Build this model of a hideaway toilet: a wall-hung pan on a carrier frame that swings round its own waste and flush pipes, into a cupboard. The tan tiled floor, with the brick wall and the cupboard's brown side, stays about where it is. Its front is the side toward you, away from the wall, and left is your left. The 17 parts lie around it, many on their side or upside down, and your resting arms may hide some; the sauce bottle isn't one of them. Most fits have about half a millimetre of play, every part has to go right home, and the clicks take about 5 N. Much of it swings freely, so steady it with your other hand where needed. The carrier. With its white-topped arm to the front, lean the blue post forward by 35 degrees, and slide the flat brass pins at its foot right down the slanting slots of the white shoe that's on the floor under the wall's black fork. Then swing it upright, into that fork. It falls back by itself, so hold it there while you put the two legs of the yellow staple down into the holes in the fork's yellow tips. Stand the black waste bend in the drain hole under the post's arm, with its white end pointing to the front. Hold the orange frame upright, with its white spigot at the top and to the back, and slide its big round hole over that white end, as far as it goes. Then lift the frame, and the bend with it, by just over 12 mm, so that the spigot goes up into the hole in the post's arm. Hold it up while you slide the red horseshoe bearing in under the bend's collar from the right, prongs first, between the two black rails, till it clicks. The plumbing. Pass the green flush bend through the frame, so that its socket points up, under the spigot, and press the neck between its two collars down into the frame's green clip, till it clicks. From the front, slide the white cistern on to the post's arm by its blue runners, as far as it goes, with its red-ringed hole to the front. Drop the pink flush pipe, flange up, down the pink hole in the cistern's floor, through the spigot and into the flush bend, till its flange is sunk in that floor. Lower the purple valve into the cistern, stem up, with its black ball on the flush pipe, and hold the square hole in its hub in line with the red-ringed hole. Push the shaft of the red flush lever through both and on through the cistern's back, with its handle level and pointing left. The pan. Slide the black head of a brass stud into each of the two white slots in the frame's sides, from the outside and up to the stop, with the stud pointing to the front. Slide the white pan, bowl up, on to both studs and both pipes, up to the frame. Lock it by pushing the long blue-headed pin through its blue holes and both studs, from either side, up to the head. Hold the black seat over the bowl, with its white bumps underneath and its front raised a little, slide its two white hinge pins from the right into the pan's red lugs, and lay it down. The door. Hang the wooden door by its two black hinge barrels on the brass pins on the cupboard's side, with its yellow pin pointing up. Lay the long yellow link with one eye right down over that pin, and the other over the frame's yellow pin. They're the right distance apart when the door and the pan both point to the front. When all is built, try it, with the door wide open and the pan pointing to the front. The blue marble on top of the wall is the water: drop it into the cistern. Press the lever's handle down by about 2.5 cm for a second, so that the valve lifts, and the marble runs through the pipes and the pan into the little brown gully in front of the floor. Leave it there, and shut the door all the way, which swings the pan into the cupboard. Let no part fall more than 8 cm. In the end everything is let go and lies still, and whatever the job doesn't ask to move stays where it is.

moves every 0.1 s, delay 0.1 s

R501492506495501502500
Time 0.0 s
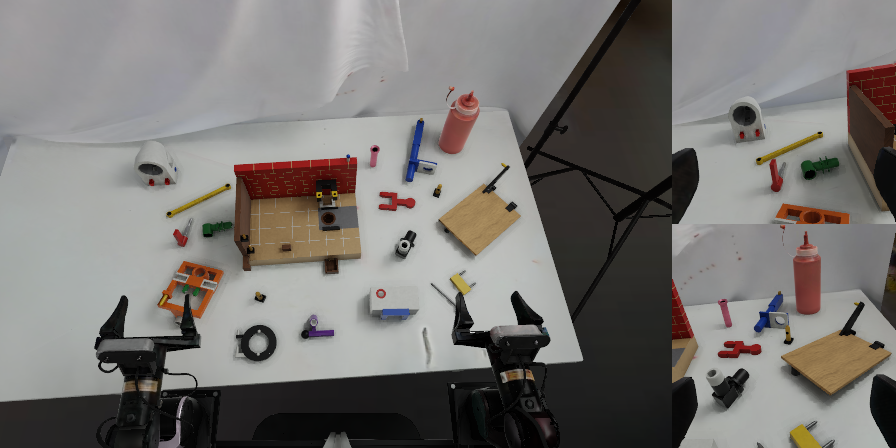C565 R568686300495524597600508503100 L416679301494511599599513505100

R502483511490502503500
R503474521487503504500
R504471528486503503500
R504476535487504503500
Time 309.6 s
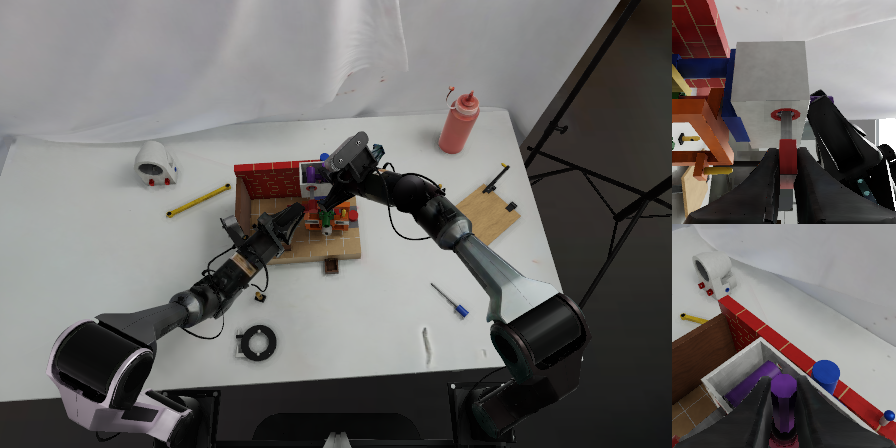C565 R493670361435550557566500575013 L481677344565499576499400500007

hold
L500500504
L500500508
L499500510
L499500506
L500500506
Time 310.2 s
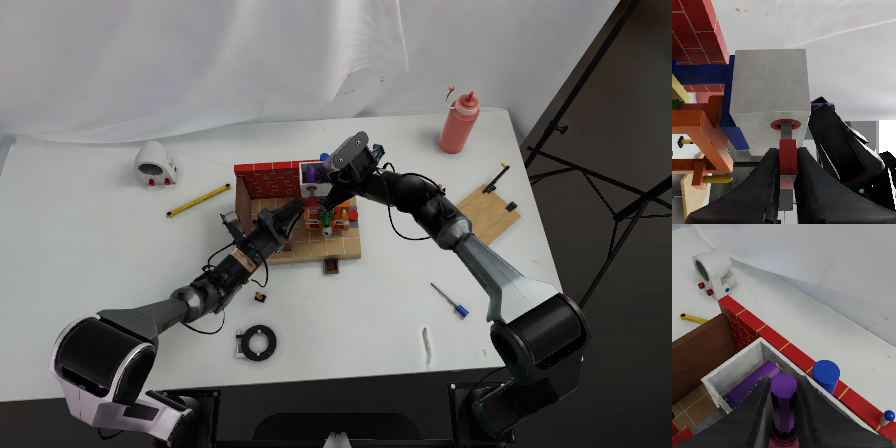C565 R493670361435550557566500575013 L481677346566499576499400500007

L500500507
L500500508
L500499508501500501493
L500500505
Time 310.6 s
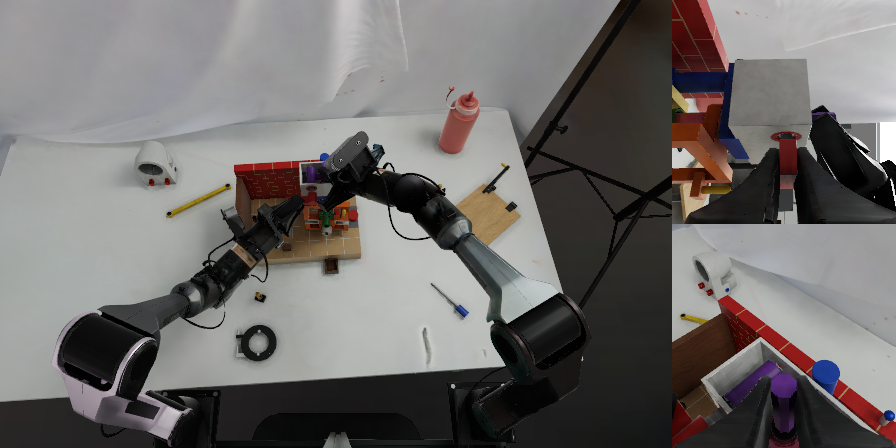C565 R493670361435550557566500575013 L481677348566499576499400499007

L500500502
hold
hold
L499500503
L498499506
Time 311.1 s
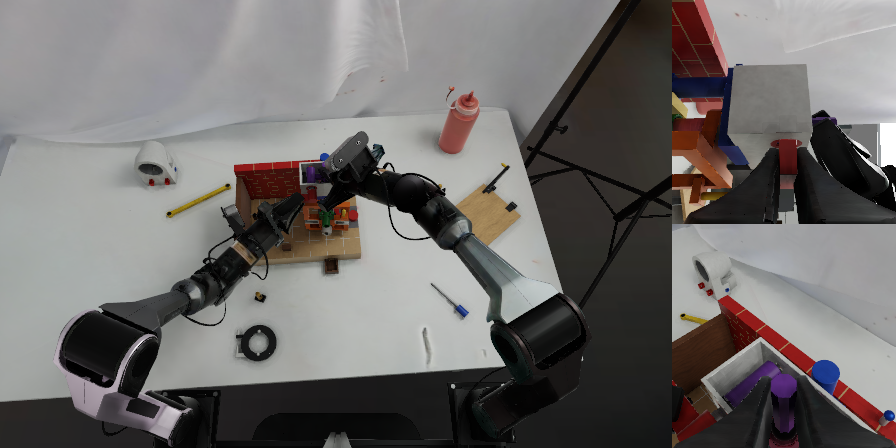C565 R493670361435550557566500575013 L481677349566499576500400499007

L498499508500499500493
L498499506
L497499505
L497499506
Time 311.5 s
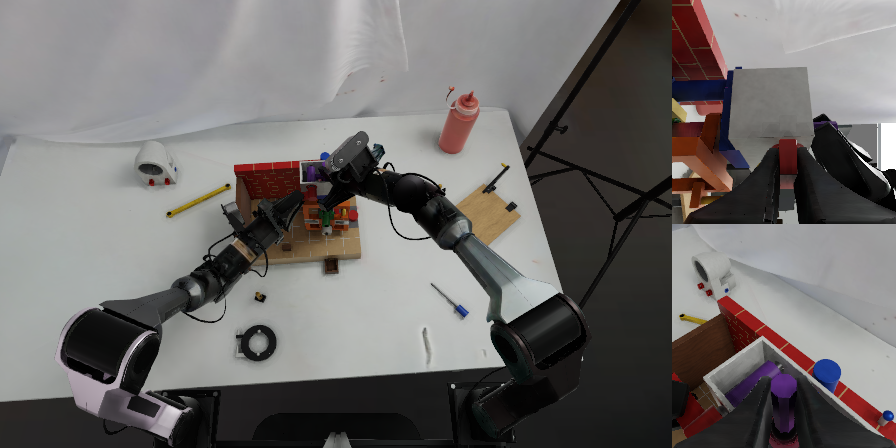C565 R493670361435550557566500575013 L481677350566499575500400499007

L497499506
L497499505
L497499505
L497499505
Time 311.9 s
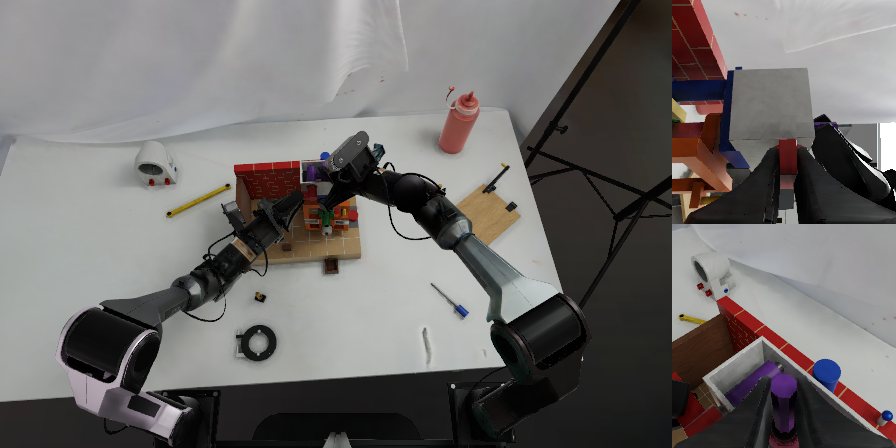C565 R493669361435550557566500575013 L481677351566499575499400499007

L497499505
L497499504
L497499504
L497500504
L497500504
L497499504
L497499504
L497500504
L497500503
L497499503
L497500503
L495500506500498500493
L493500507500497500493
L493500507500497500493
L492500507
L492499507499498500493
L494499506499497500493
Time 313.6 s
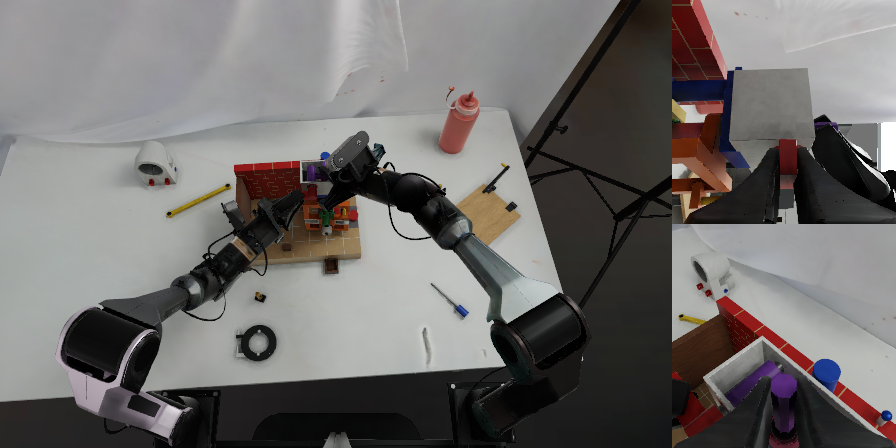C565 R493669361435550557566500575013 L481677351567499575499400499007

L496499506499496500493
L495501506500496500493
L494502506501496500493
L493501506501496500493
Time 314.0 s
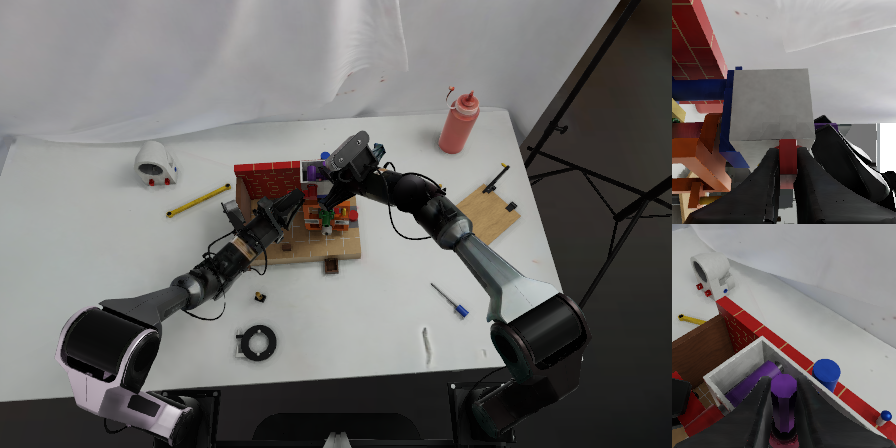C565 R493669361435550558566500575013 L481677351567499575499400500007

L493500506500497500493
L493500506500497501493
L493500506500496501493
L493500506500496501493
L493501506500497501493
L493501506500497501493
L493500506500496501493
L493500506500496501493
L493500506500497501493
L493501506500497501493
L493500506500496501493
L493500506500496501493
L493501506500497501493
L493500506500497501493
L495500503500497501493
L497499500
L499499498499498501493
L500499496
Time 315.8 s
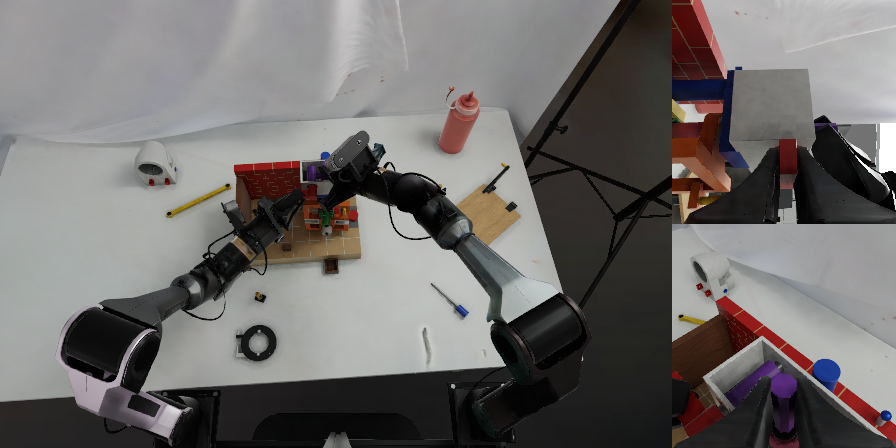C565 R493669361435550558566500575013 L481677351566499575499400500007

L501499494499499501493
L503498492
L503498492499500501493
L502499492
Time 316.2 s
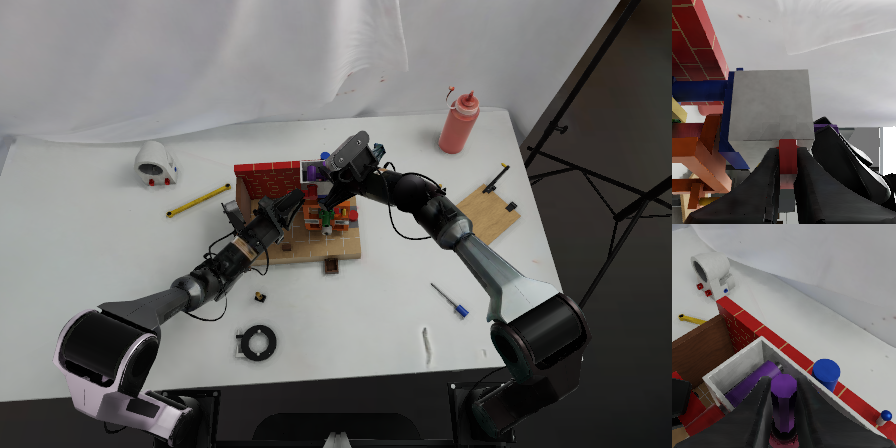C565 R493669361435550557566500575013 L481677351565501576500400501007

L501499493
L501499493
L501499493
L501499493
